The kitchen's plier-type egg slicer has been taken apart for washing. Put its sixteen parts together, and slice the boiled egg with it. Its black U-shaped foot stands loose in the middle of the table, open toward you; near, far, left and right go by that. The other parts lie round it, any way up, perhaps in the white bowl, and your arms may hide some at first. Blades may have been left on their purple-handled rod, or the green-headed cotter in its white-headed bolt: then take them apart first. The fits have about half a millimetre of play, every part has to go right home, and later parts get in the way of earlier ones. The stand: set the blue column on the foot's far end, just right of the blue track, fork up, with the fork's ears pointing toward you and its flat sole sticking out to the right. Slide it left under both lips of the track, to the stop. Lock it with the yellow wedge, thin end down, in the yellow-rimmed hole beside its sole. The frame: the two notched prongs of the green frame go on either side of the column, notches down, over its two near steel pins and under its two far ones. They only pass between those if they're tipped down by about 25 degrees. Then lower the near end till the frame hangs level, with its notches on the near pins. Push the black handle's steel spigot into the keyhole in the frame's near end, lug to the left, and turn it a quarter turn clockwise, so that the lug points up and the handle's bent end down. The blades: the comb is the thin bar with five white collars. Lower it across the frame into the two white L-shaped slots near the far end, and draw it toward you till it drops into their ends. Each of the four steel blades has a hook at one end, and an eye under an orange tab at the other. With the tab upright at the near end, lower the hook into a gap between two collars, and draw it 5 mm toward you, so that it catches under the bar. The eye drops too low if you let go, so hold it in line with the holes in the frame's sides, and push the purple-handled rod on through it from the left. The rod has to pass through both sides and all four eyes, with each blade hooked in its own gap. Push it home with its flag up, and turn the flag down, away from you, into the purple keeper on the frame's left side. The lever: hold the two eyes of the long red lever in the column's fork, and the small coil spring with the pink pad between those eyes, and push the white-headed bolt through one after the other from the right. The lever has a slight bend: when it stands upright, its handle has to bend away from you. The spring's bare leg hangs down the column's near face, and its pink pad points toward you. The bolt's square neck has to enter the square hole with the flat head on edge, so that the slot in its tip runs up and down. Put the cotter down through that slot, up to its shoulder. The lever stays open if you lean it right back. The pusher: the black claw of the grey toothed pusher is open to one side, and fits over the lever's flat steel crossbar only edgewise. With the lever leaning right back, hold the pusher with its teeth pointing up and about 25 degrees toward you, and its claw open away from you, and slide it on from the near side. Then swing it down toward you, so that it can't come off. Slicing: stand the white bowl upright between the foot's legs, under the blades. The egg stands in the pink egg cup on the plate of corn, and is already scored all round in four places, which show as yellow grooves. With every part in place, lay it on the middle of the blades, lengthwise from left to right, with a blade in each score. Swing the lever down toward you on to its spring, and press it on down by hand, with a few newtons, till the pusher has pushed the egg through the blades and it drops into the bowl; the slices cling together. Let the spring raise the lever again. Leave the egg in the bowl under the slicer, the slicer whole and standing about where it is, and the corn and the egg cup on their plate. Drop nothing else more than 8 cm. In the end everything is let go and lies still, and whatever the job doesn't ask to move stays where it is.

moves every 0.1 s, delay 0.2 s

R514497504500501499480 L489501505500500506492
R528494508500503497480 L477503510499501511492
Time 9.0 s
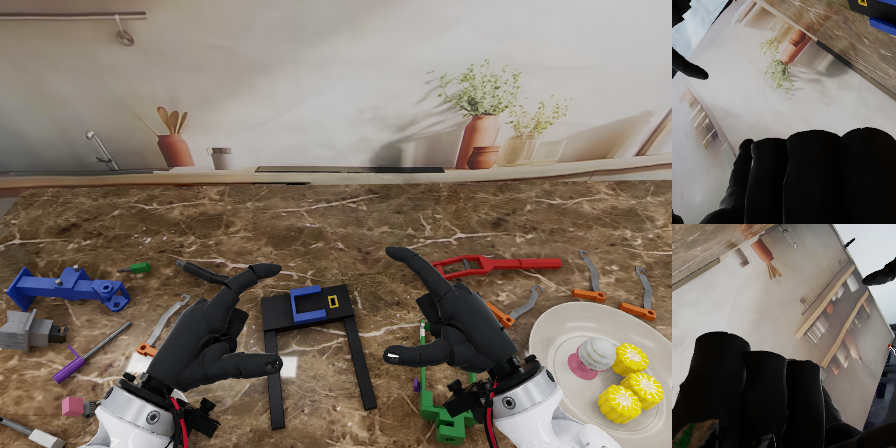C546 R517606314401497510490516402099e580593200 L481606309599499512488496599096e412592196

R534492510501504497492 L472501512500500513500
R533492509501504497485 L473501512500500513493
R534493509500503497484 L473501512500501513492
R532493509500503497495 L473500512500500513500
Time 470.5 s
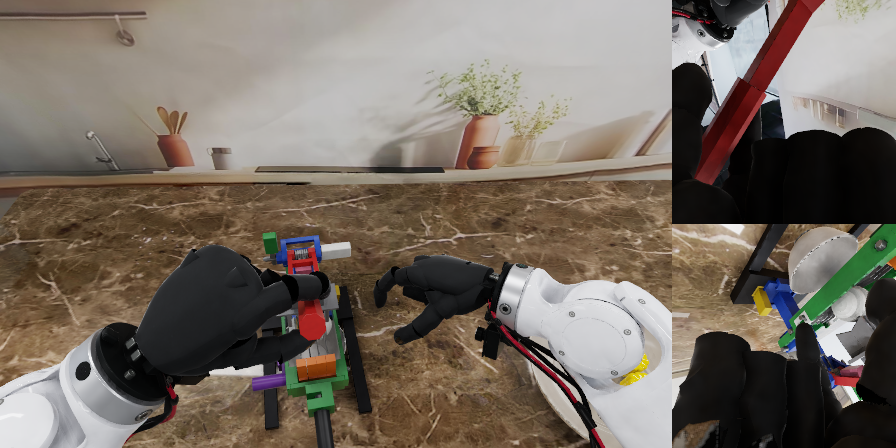C546 R520618320419546463531481407046e591586227 L494578298590543503530434569028e383569223

L500504498502500501500
L501506497503500501500
L501507497503500501500
L501506497503500501500
L500506496503500500500
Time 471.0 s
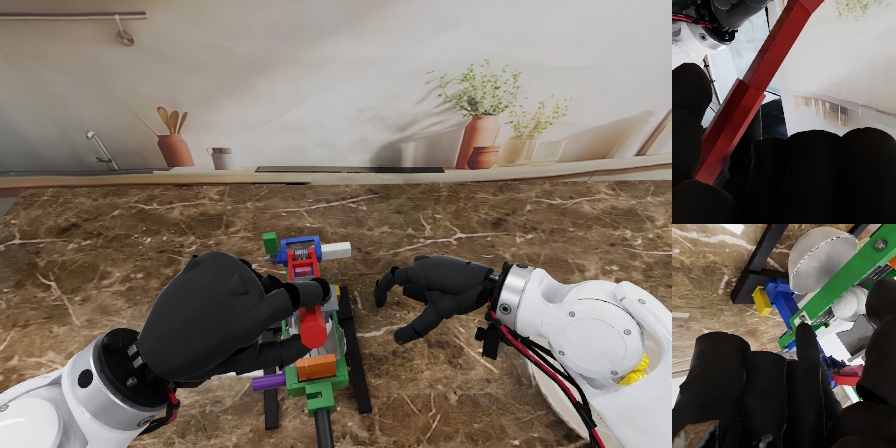C546 R520618320419546463531481407046e591586227 L494580298590544504530432566028e383569223

L501507496503500500500
L501507496503500501500
L501507497504500501500
L500506497504500501500
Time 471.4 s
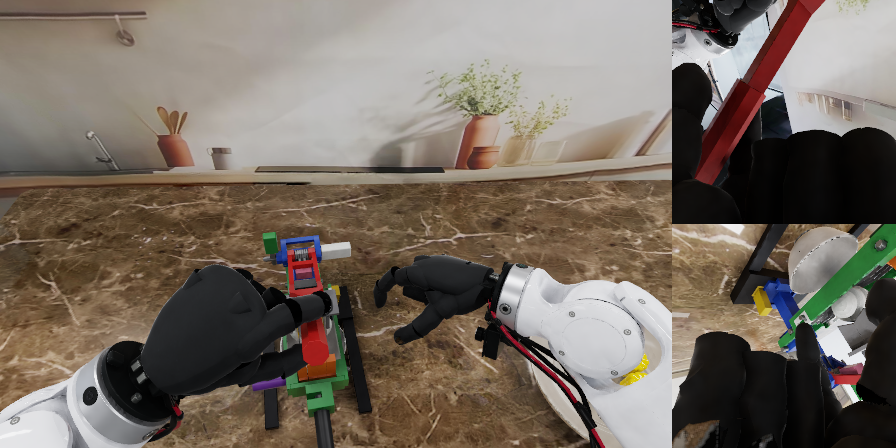C546 R520618320419546463531481407046e591586227 L495582296589544506531429563028e384570222

L500507497503500500500
L501507497503500500500
L501508496503500501500
L500508496503500501500
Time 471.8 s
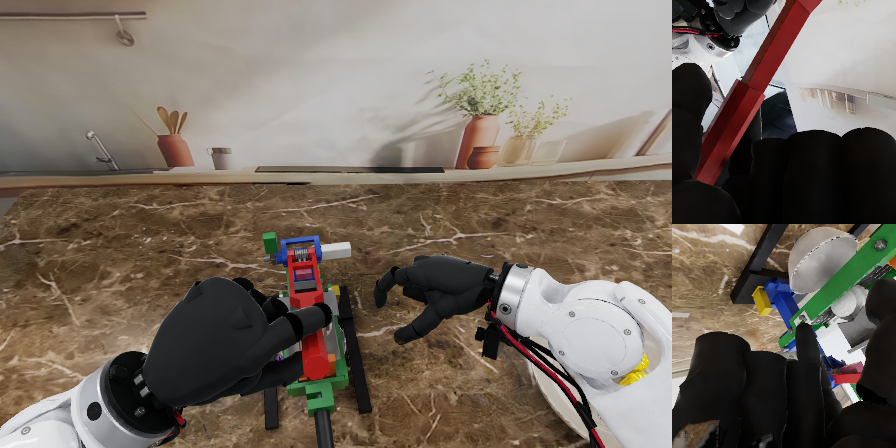C546 R520618320419546463531481407046e591586227 L495584295589544509531425559028e384571222

L500507497503500501500
L501507497503500501500
L501508497503500501500
L501509497503500500500
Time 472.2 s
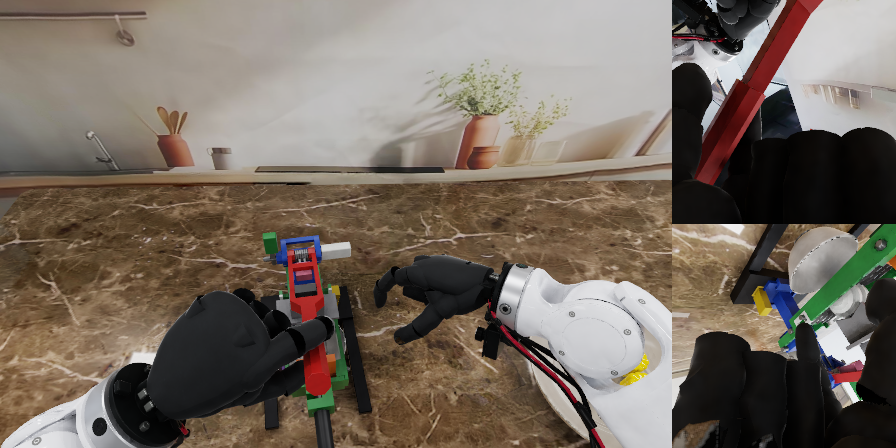C546 R520618320419546463531481407046e591586227 L495587294589545511532423555028e385572221

L501509497503500501500
L500509497503500501500
L500507497504500501500
L500507498504500501500
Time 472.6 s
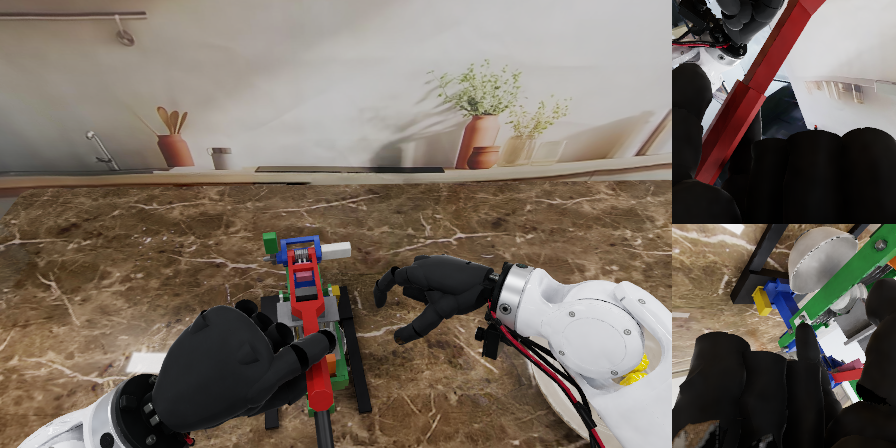C546 R520618320419546463531481407046e591586227 L495590293588545514533420551028e386573221

L501507498503500500500
L501508498503500500500
L500508498504500501500
L500507498504500501500
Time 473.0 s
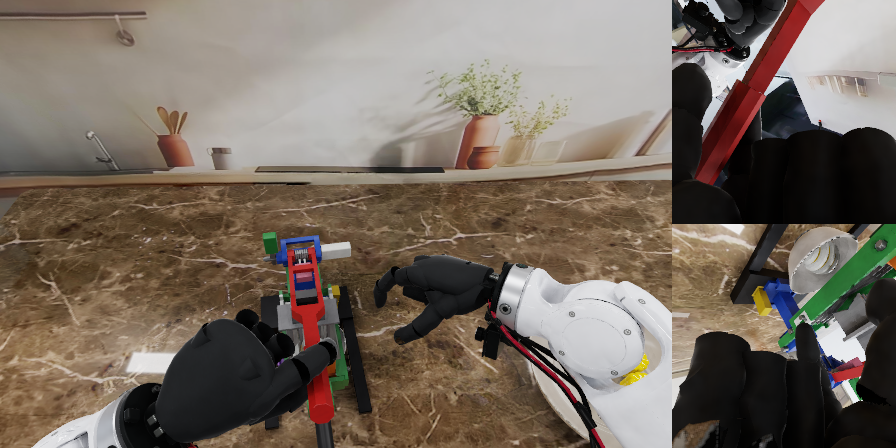C546 R520618320419546463531481407046e591586227 L495592292588545516533418546028e387574221

L500507498503500500500
L500507498503500500500
L500508498503500501500
L501508499504500501500
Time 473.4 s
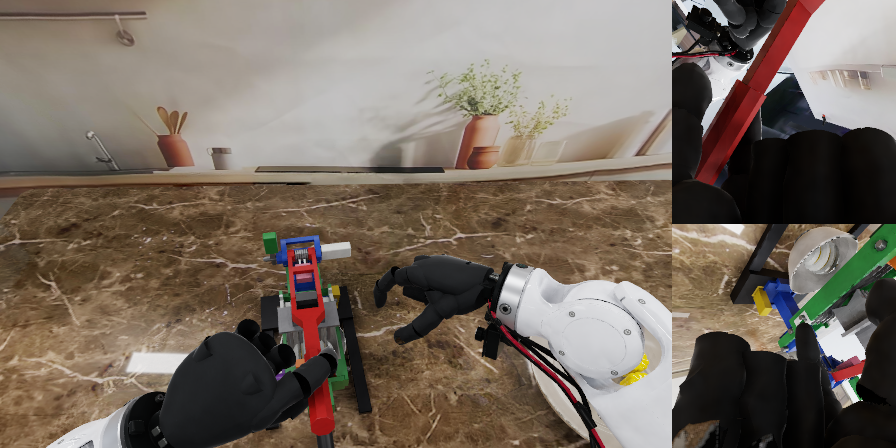C546 R520618320419546463531481407047e591586227 L495595291588544518534416541028e388576221

L501508499504500501500
L500507499503500501500
L500507499503500501500
L500507499504500500500
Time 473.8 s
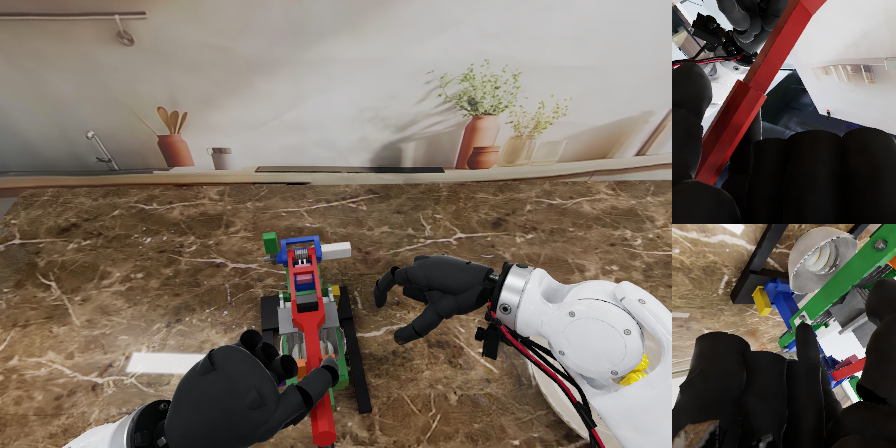C546 R520618320419546463531481407047e591586227 L496598290587544521535414537028e389577221

L500507499504500500500
L500504500
hold
hold
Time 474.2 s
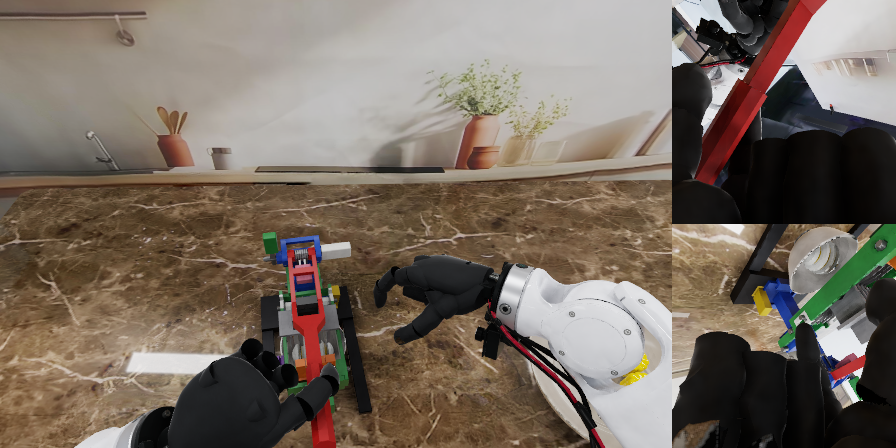C546 R520618320419546463531481407047e591586227 L496601290587544523535412533028e391578221

hold
L500489503494500499500
L500479506488500498500
L499471507486500498500
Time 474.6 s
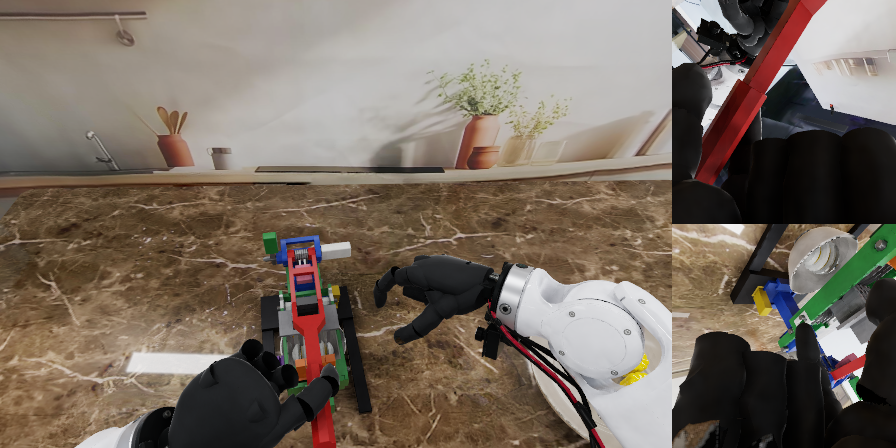C546 R520618320419546463531481407047e591586227 L496600290587544522535413534028e390578221

L499470507486500498500
L499468509486500497500
L499468511485500497500
L498469513485500497500
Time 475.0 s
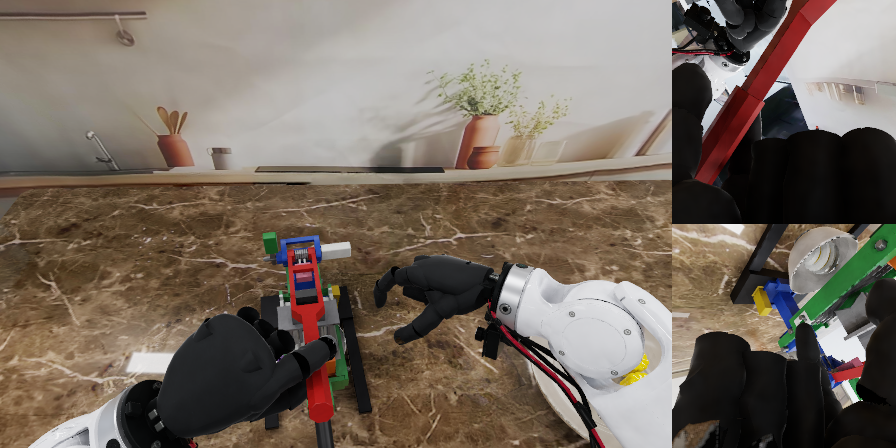C546 R520618320419546463531481407047e591586227 L495591293588545513533422553028e386573221

L498469514486501497500
L498473514487501496500
L498476514488501494500
L498479514488500494500
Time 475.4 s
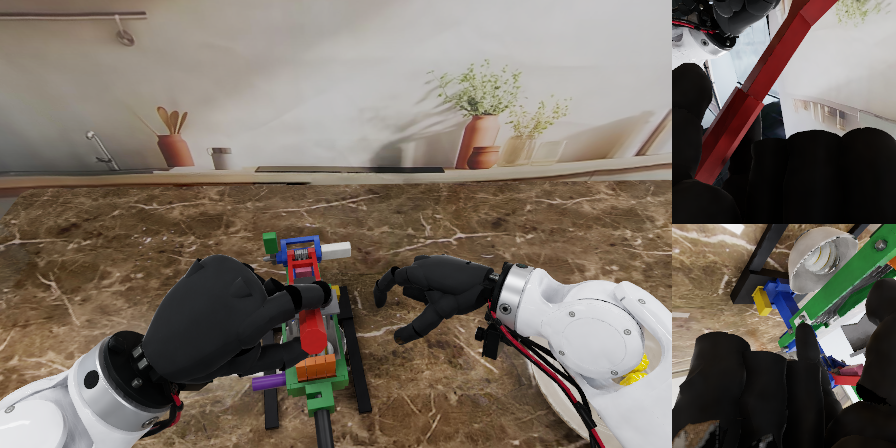C546 R520618320419546463531481407047e591586227 L494580299590543502530435570028e383570223

L498479514489500495500
L499486508495501497500
L500492502
L500497501
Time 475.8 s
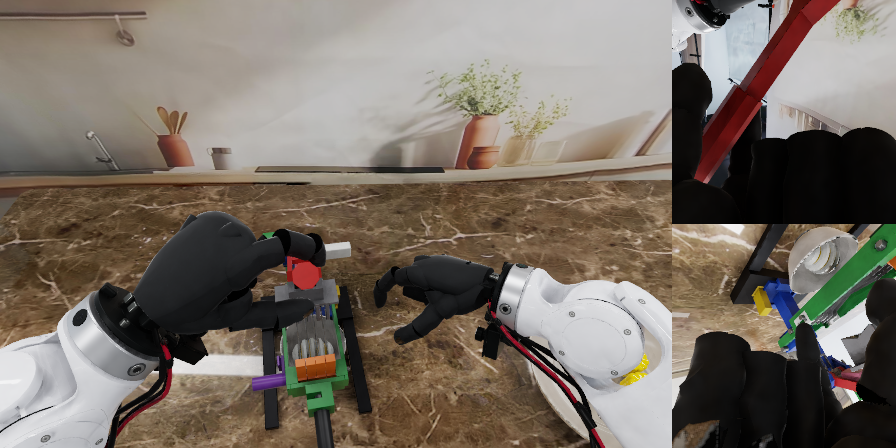C546 R520618320419546463531481407047e591586227 L494573304593536495526446580028e383569225

L500498501
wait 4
L495497502500499500511
L491495503500499500511
L484485502500500500506
L480476501
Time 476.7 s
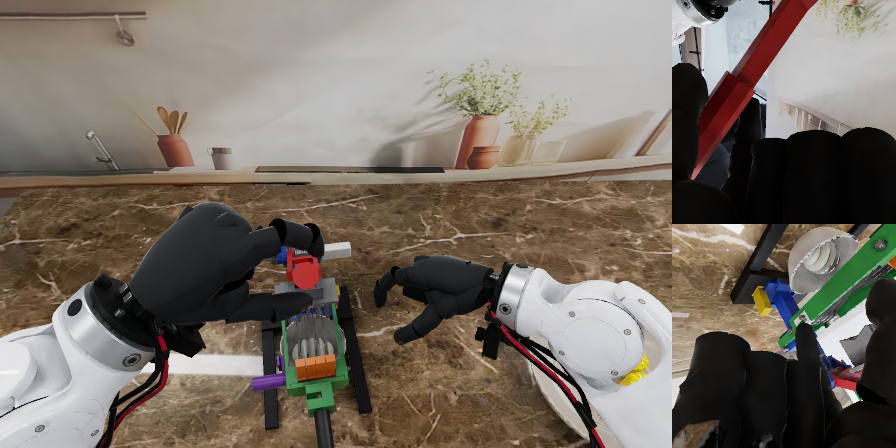C546 R520618320419546463531481407047e591586227 L492571305593536495525446580033e382568225

L476469501
L474465501
L473464501
L473464500
